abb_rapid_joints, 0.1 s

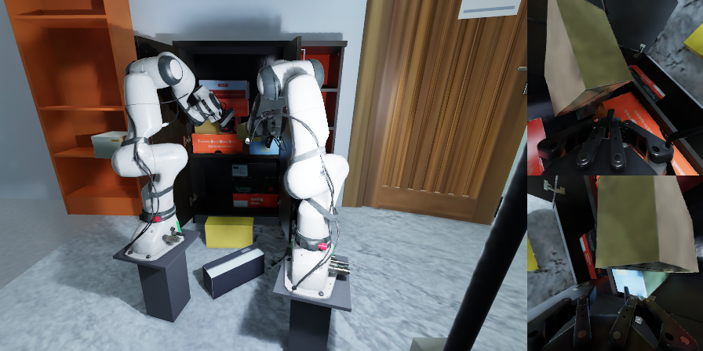R joints 60 18 -34 -118 16 176 -75, 678 25 620, 66 24 -71, 74 -7 67, 56. L joints 48 9 -50 -117 -35 158 153, 713 269 669, 59 -33 -73, -60 42 -68, 1. Camera -730 -333 921, 91 26 -33, 27 -96 1
T_ROB_R: MoveAbsJ [60.3,17.7,-34.0,-117.8,15.6,176.2,-74.6], vmax, fine, tool0;
T_ROB_R: g_MoveTo 56.3;
T_ROB_L: MoveAbsJ [47.8,9.4,-49.7,-116.8,-35.0,158.0,152.5], vmax, fine, tool0;
T_ROB_L: g_MoveTo 0.6;

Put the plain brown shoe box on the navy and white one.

T_ROB_R: MoveAbsJ [61.3,19.0,-36.5,-112.5,13.7,174.8,-74.1], vmax, fine, tool0;
T_ROB_R: g_MoveTo 56.1;
T_ROB_L: MoveAbsJ [48.4,13.0,-51.6,-113.5,-37.4,159.9,158.9], vmax, fine, tool0;
T_ROB_L: g_MoveTo 0.1;
